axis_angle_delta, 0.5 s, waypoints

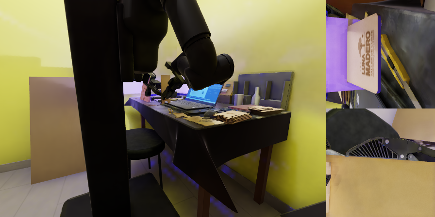R 181 162 98, -20 69 -70, 93 35 8, 31. L 201 194 114, 29 -83 -48, 94 33 0, 87. Camera -208 -630 198, 42 89 -20, 91 -43 0

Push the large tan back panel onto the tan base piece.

right position: -0.3 0.8 -0.1; rotation: -0.23 -0.92 0.32 0.2; gripper: 0.0
left position: 0.0 0.0 0.0; rotation: 0.68 0.72 0.14 0.8; gripper: 4.7
